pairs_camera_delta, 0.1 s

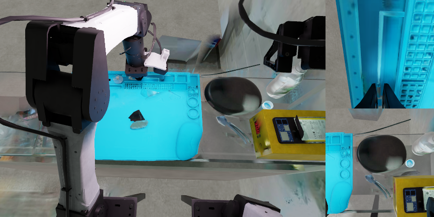R 236 -85 310, 0 -6 100, 100 4 0, 98. L -84 -115 633, -2 41 91, 1 91 -41, 9. Camera 550, 0 -41 -91

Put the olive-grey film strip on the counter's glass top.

R: position x=+0 y=+0 z=+0 | L: position x=+2 y=+1 z=+1 rotation rx=-0.4 ry=+0.8 rz=-0.2 grip=-1
